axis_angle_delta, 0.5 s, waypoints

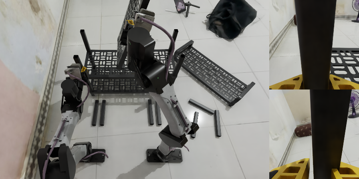R 361 -41 595, 100 3 3, 4 -96 -29, 18. L 393 242 300, 100 2 -1, 2 -100 0, 22. Camera -117 -35 940, 51 -1 -86, 0 -100 2

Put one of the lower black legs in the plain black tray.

right position: -0.1 -0.1 0.3; rotation: -1.00 -0.03 -0.04 66.7; gripper: 0.0
left position: -2.1 -0.1 7.2; rotation: 0.08 -1.00 -0.01 8.8; gripper: 0.0
